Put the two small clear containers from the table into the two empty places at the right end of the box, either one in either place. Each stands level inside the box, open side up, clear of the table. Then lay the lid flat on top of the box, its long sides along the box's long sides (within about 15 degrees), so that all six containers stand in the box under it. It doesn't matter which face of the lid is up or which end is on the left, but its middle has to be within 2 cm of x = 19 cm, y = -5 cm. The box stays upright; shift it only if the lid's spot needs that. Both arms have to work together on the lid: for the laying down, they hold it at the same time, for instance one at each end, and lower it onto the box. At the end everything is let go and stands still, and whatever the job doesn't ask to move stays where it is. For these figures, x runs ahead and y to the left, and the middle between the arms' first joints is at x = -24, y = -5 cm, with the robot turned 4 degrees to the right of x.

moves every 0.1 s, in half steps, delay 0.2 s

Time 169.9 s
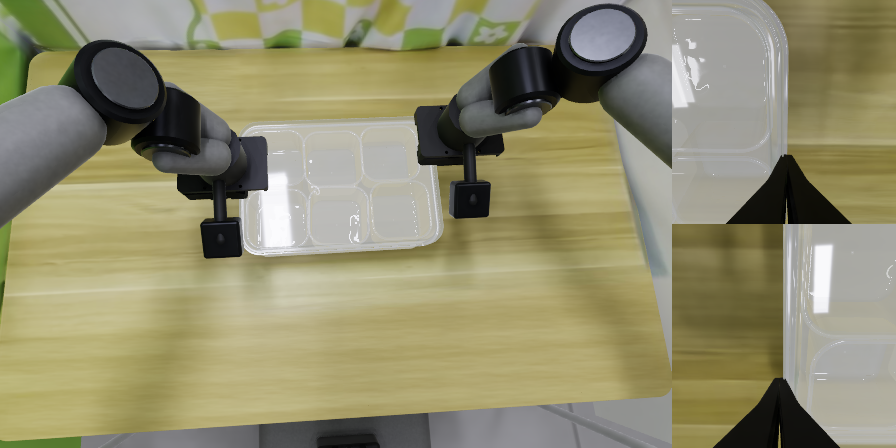C577 R541635304501600500400501493000e591552247 L470635291499600499400499492000e436536233

R498500502500500500513 L502504504500500500513
R508500504 L496504502
R508500504 L496504502
R508500504 L492504500
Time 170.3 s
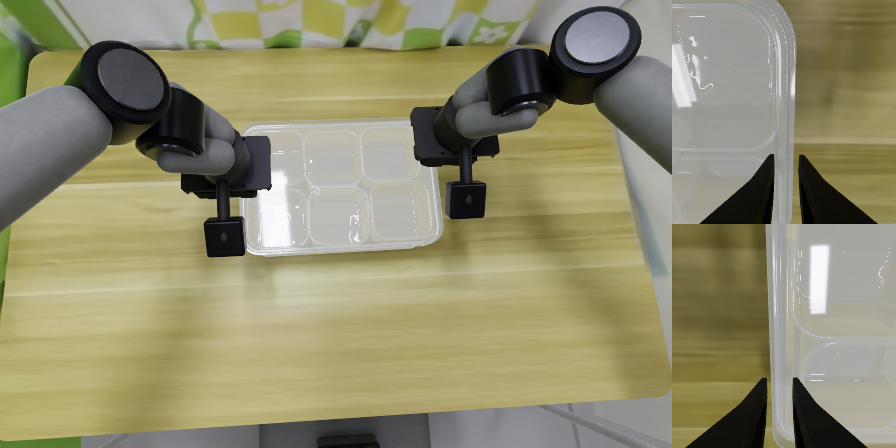C577 R539635304499600500400499493016e590553247 L471636292500600500400500493015e436537233

R508500502 L492504500
R506480502 L492482500
R506462502 L492462498
R518438499502500500505 L483438489
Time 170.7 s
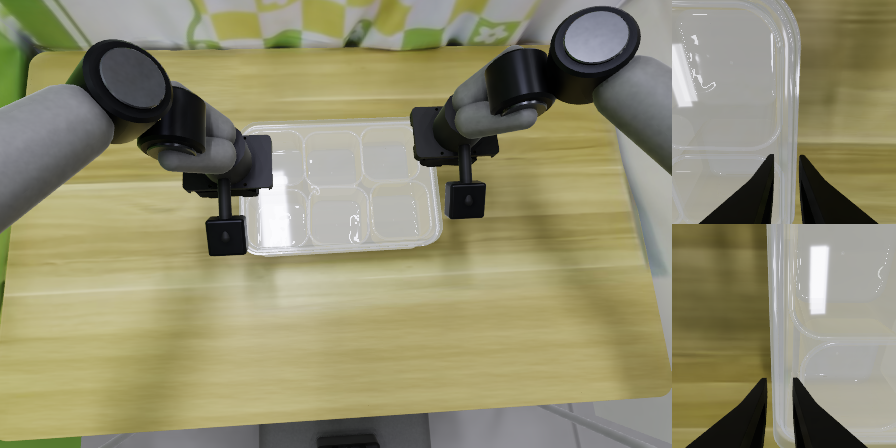C577 R539635304499600499400499493016e591552247 L471636292501600499400501493015e436536233

R538426496502500498505 L473422480
R565434492 L452430467
R575442489 L440438460
R563458488 L450454463
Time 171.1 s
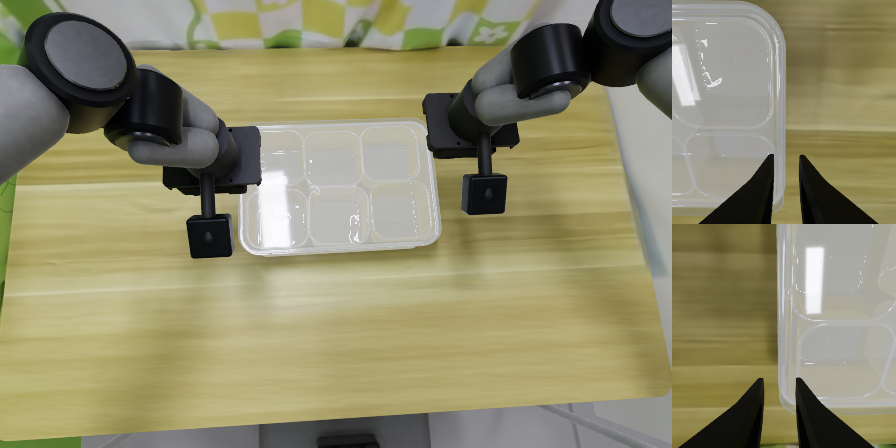C577 R542624303497600499400497492020e595546245 L468625290501600499400501493015e433530229

R547468491 L468462472
R524484493e517494487 L487478485
R510494495e510502493 L500490492
R504498498 L504496494
